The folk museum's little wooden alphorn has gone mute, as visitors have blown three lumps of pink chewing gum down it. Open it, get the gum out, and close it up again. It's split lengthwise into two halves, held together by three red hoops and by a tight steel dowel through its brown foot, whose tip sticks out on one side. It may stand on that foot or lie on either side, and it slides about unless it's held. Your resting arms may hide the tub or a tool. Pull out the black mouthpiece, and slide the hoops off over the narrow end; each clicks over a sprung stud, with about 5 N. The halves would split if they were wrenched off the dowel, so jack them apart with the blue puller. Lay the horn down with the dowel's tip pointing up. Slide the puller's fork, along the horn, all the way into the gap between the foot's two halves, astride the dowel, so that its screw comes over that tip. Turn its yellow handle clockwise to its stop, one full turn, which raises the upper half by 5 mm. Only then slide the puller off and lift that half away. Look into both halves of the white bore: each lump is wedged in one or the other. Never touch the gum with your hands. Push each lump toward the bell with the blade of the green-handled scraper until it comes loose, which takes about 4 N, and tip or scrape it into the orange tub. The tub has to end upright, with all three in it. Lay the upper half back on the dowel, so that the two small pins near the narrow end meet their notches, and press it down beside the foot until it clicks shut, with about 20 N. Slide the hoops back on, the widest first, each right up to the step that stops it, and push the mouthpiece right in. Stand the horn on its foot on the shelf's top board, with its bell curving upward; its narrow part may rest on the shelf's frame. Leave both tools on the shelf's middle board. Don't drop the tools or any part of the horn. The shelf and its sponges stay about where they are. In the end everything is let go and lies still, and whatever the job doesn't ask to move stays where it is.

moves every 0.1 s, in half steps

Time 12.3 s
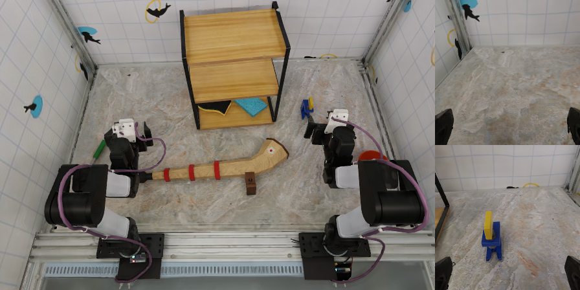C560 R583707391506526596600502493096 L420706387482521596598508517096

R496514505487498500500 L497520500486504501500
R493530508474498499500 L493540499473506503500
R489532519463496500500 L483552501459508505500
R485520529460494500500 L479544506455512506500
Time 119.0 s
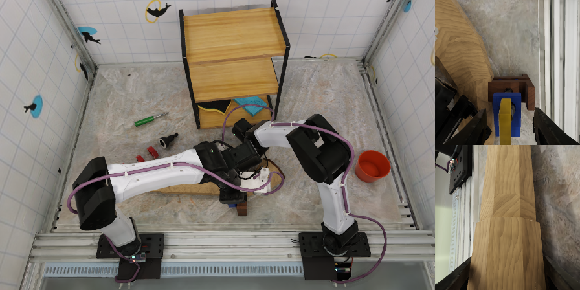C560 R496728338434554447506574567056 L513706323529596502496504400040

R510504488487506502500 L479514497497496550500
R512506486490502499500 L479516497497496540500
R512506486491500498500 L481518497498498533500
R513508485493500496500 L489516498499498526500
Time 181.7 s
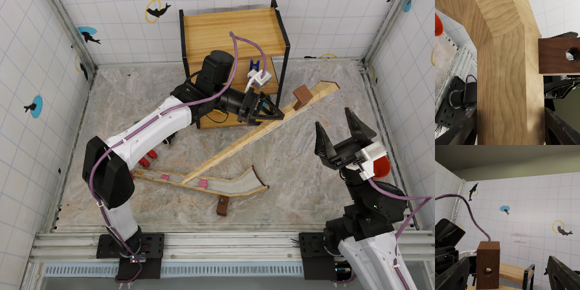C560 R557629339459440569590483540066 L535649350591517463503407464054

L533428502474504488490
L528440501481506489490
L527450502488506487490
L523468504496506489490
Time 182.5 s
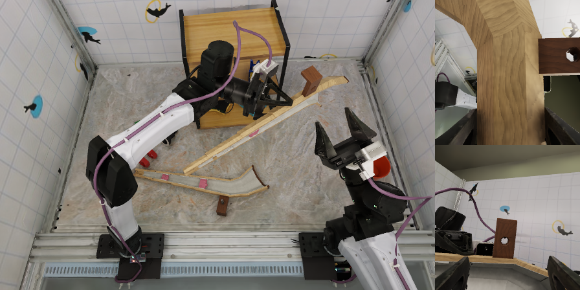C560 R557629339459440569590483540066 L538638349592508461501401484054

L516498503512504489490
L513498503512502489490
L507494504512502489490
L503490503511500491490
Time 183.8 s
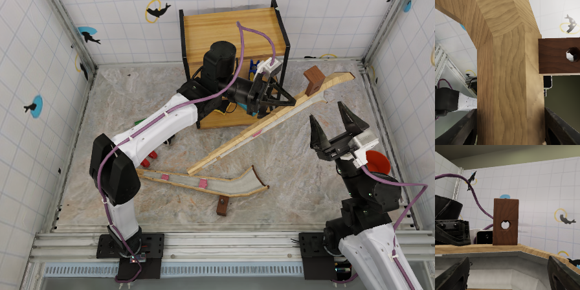C560 R555632347458447574590485541066 L540638350591506460496402478054

R479442519503492500500
R479440516504490501500
R476446516504490501500
R479454509504492501500
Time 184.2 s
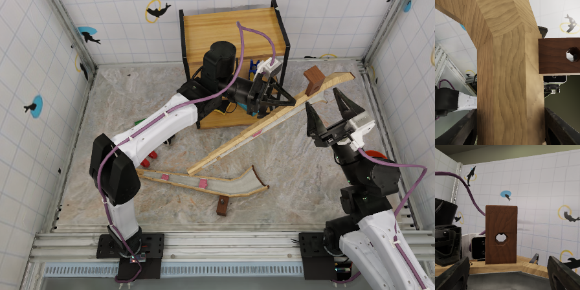C560 R552628352456451575589486543066 L540638350591506460496403478054

R482454503506492502500
R486452498506492502500
R487456502506494502500
R486462504504494501500
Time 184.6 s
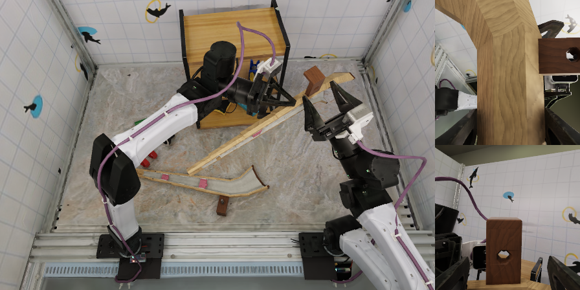C560 R550625354454451574588486545066 L540638350591506459497402478054

R487470502504494501500
R487466502504494501500
R487462502503494503500
R487462500504494501474
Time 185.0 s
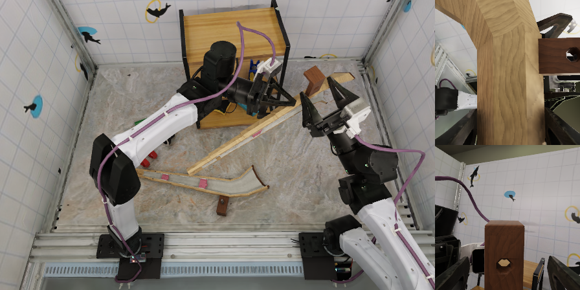C560 R549623355453452574588486546060 L540638350591506459497402479054

R491468498504494501474
R495476496503496503486
R495480496
R494478495
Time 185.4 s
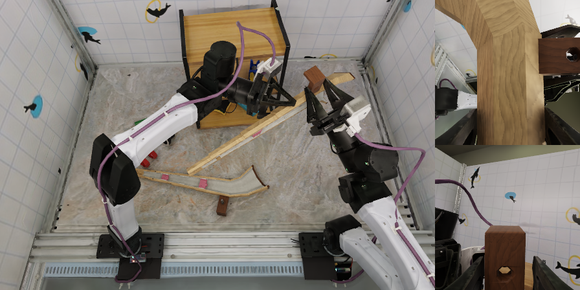C560 R549622356453452574587486546041 L540638350591506459497402479054

R495478496
R495482496503496503476
R497490497502498501476
R500494497502500501487
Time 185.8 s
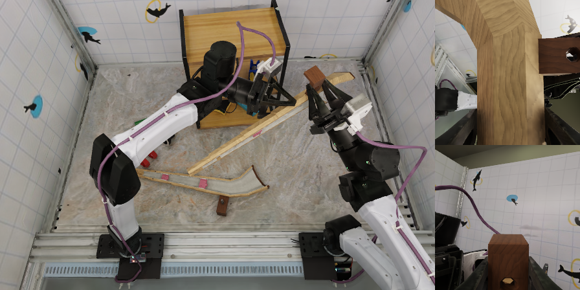C560 R548620355452451573587486548030 L540638350591506460497402478054

R501496498502500501487
R501496498502500501487
R501496498
R501496498
R501496498
R501496498
R501496498
R501496498
R501496498
R501496498
R501496498
R501496498
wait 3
L500500500500500500527
L500500500500500500527
R500496497 L500500500500500500518
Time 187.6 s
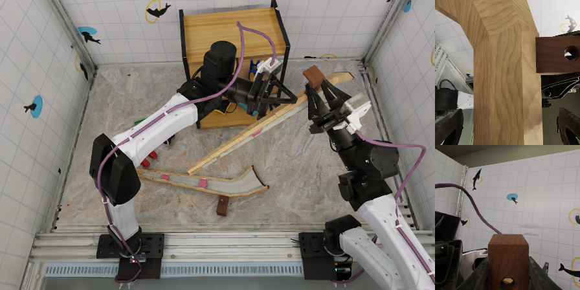C560 R548621356452452573587486548030 L540638350591506460497402478079

R501492493
R501492493
R501494496
R501494496
R503496497
R503496497 L476500506500502500500
L456500512500506500500
L433510519503502500500
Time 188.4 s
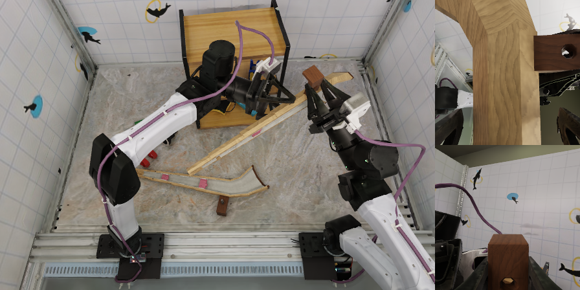C560 R548621356452452573587486548030 L538638351591506459496402478079

L416518533507496501500
L426520521506496502500
R504520511487504497490 L428528507514496502500
R505544522473506495490 L426538500523494501500
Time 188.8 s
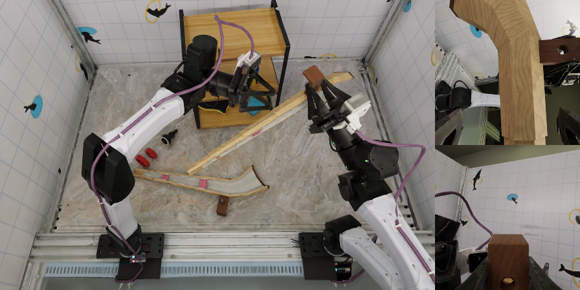C560 R548621356452452574587487548030 L528641358593508464498404473079

R503546524470506495490 L437538493520496501500
R507564529460508495490 L435546499523492504500
R508576533456510493490 L433554501526492504500
R508568528460510495490 L442550497520492504500
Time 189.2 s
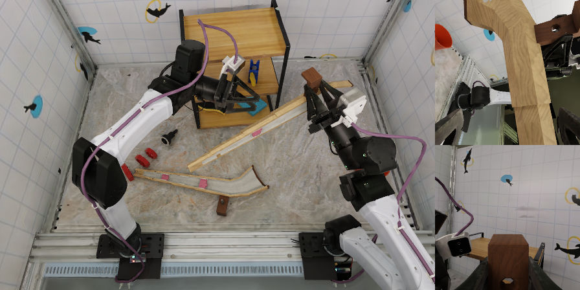C560 R549627360455465582589492546030 L519647360594513470500408462079

R507576529458510493490 L436554501522490505500
R507582532456510493490 L433558498526488507500
R505570528463510494490 L442552497522488508500
R504578532460510495490 L436556501523488510500
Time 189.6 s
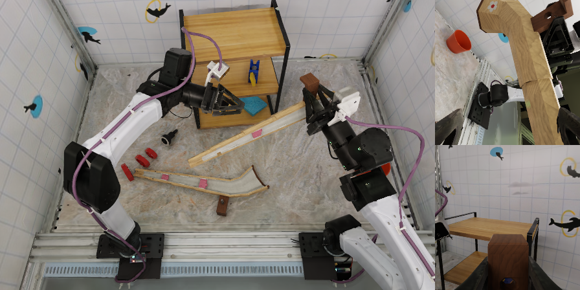C560 R550635364459479589591497542030 L511654362596517476504413452079

R504584535457510492490 L433560501528488511500
R504578532461508493490 L438560499522488511500
R504586532460508492490 L433564498524488512500
R507590529457510492490 L432564500526490512500
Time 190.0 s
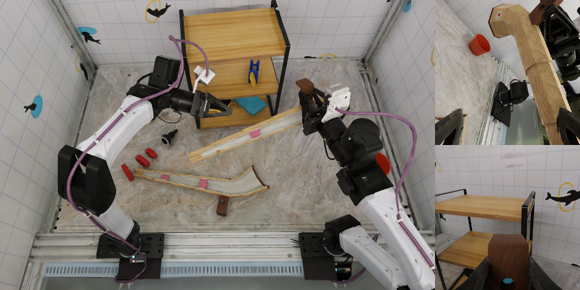C560 R551646369463497593593500537030 L503662365596524485511420442079

R506578524461510493490 L434558497524490512500
R507574522462510492490 L431562501524490512500
R506578521462508492490 L429562503525492514500
R504578520464508493490 L432560502524492512500
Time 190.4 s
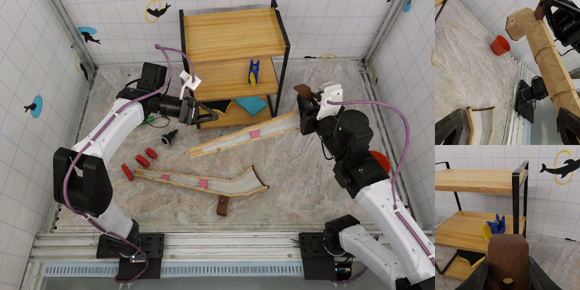C560 R552655373468513594595502532030 L493670369595530494518429432079

R504582517461508493490 L431562507522494514500
R505580515461508493490 L431566507521494515500
R507576514462508492490 L430566511521494515500
R507578511464508493490 L427576514517494514470
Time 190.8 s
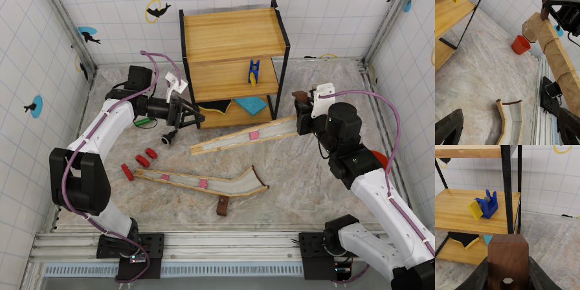C560 R553666377474530592596503527030 L483675373594535504525442423072

R508580509462508492490 L429580515514494515470
R508580509461510493490 L429586518511496515485
R506560505470506495490 L449572507504498511500
R507560501471506494490 L449570504504498511500
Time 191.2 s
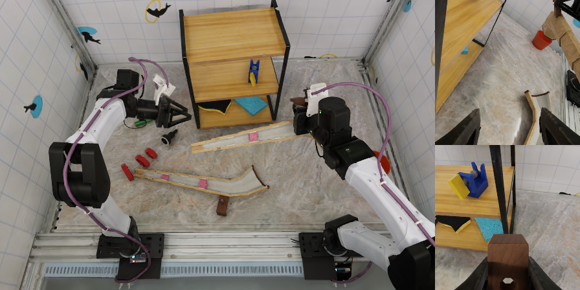C560 R554675379479544587597503522030 L473683380591539513532453418050

R507564501470508495490 L445568506504498511500
R509574505466508494490 L433576514505496512500
R509564502470506495490 L446568504499498510500
R510566498468506494490 L448564503502498510500
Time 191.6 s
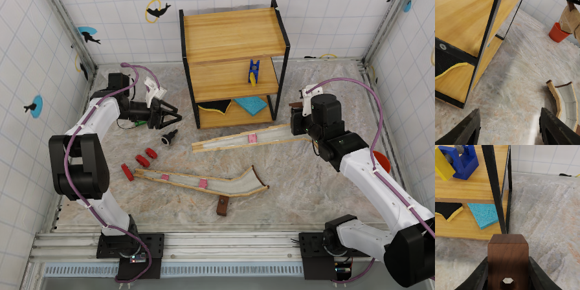C560 R554682381483554582598503519030 L464690385588543518536461415050

R508564497467508493490 L446560504505500510500
R510572501464510493490 L434566512507498511500
R510564495470508492490 L448558505502498507500
R512570492467508493490 L448552505503498508500
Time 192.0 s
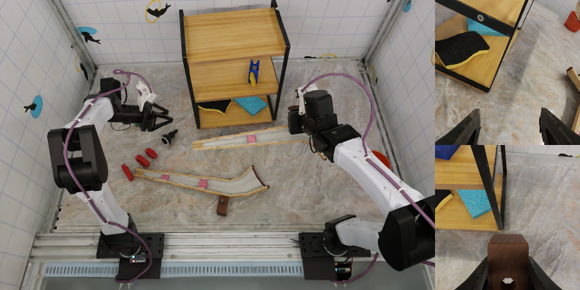C560 R555689383488564576599501515030 L455698388586546523540469414050

R513572490465508491490 L444546510508500509500
R514580493462508492490 L432554518511498509500
R513568488467508493490 L446546511505498507500
R516570485464508493490 L447546507508500507500
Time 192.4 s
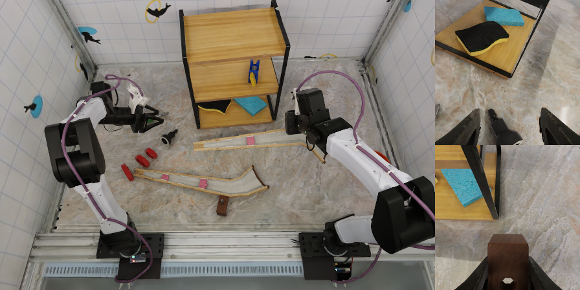C560 R555697385492573568599500512030 L446704392583548528543477413050

R519570487464510493490 L446544511509500508500
R520580489460510492490 L431550520513500509500
R521572481465510491490 L446544511508498507500
R521574479462510492490 L447544510509500508500
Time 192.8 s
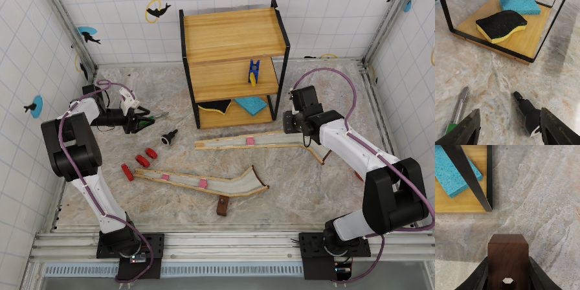C560 R556705387497580560600498508030 L436710397580550533545485412050

R520574480462510492490 L446544511512500508500
R520582483458510490490 L432550518513500509500
R521572476462508492490 L444544510509498505500
R522566471465508491490 L444544507509498505500
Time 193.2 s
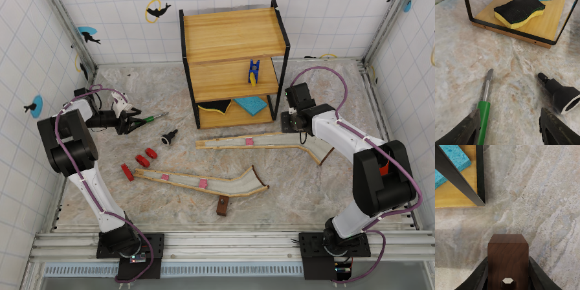C560 R556712389501586551600496505030 L427716401577551538547495412050

R520556470470506492490 L449540507509500505500
R519554474470506492490 L445542508507500504500
R521554473470506492490 L448542505505498504500
R520548467471506494490 L467534495
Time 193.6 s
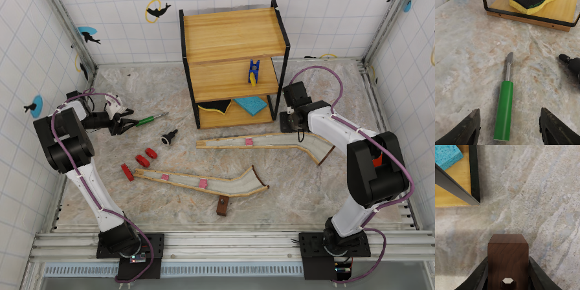C560 R556716391503588547600494503030 L418721404575551543548503412050

R520538464475504495490 L477528493500500500500
R518532460475504495490 L480526493
R518530463478502495490 L478528495497498497500
R518530463478502495490 L479528490494498498500
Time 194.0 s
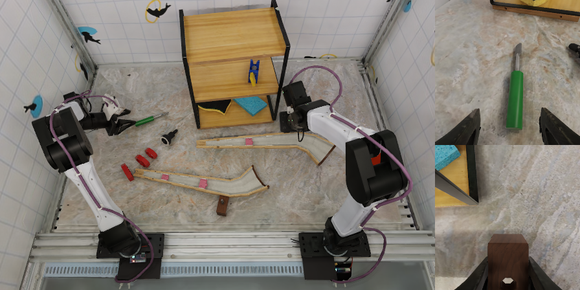C560 R557717391504589546600494503030 L415723405573551545548507413050

R517532462478502495490 L484526488493498496500
R516530463480502496490 L485524490494498495500
R512524468483502496490 L485524490494498495500
R508516475489500498490 L485524487494496495500
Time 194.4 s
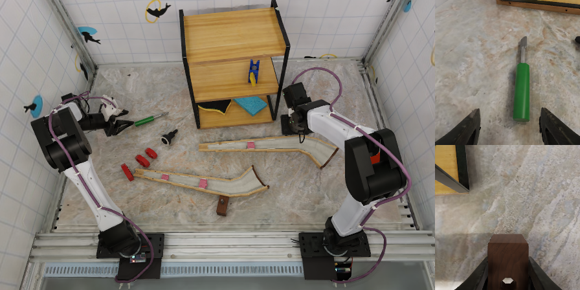C560 R558719388506591540600492502030 L412724406573551546549508413050

R504512483491500498490 L490520487494498495500
R501508490 L495518485492498493500
R500506494 L499518483491500495500
R500504497 L500518484490500494500
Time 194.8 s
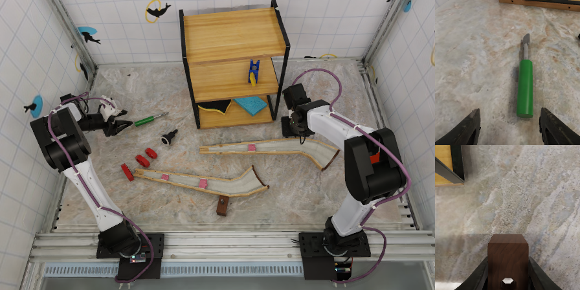C560 R559720386507592537600492502030 L411725406572551547549509413050

L500516484490500494500
L502516483490498494500
L503516481490498494500
L504510483490498494500
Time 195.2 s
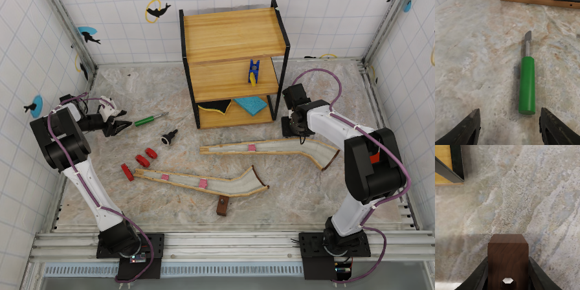C560 R559720386507592537600492502030 L411725406572551547550509414050

L506510484492500493500
L507510485492500493500
L506508490495500496500
L507504492
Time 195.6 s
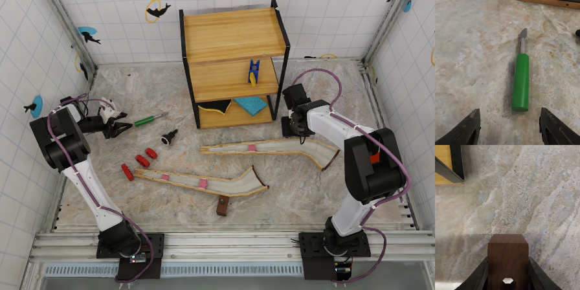C560 R559720386507592537600492502030 L411727405573552545550505413050

L504500495
hold
L500494503
L500494503
L500494503
L500494503
L500494503
L500496503
L500496503
L500496503
R499510504 L512502508501504498500
R498520506504500498490 L526508512500508500500
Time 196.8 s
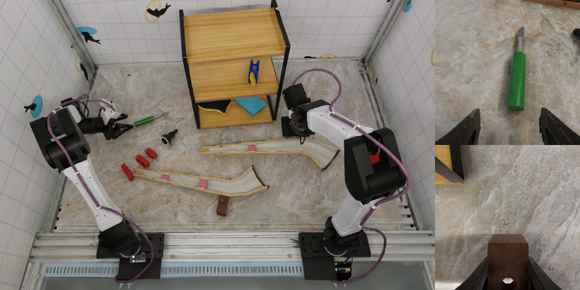C560 R559721386507593537600491502030 L412728404573552544550504413050

R498534506 L544518519498512499500
R499542504503498497490 L557528525498516499500
R499536507 L562536529497518497500
R498528511 L556534533498516499500
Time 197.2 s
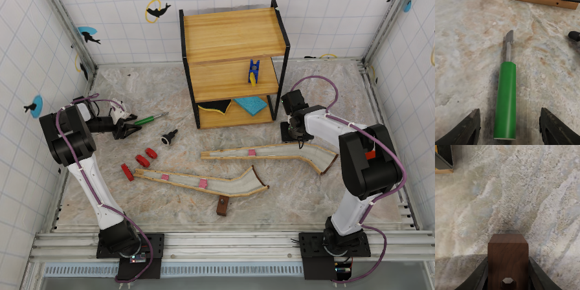C560 R559728385508593535600491502030 L420732406577552537543501410050

R498520511507500498490 L538522530501512498500
R499518510 L526514525503508500500
R501516508504500498490 L513506522503506500500
R500514506 L508506518
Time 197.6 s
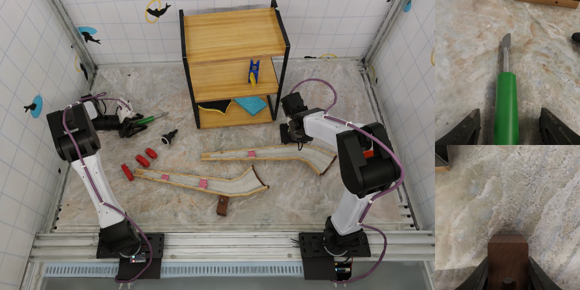C560 R559730385508593536600491502030 L423734408579552534540501408050

R500514506 L507506514
R500514506 L508506509
R500514506503500497531 L509506508
R500514506503500497531 L508506509
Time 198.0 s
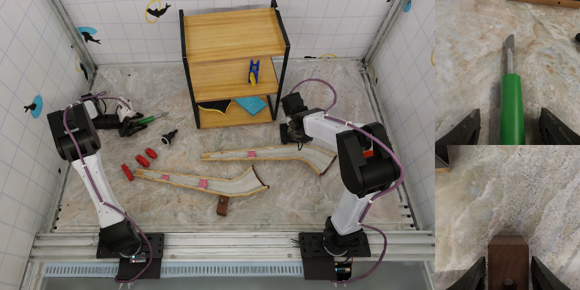C560 R559731386507593536600491502049 L424734409579551534539502408050

R503512503501500496521 L506506505
R503506500 L504506501
L503506497
L501506496
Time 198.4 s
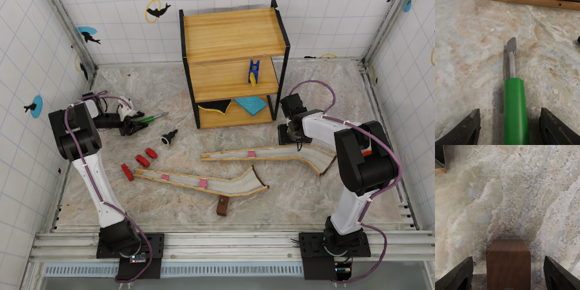C560 R559732386508593537600490502060 L424734410579551534539502408050

L501506496499500502480
L500506497499500502480
L500504497499500502489
L497506497
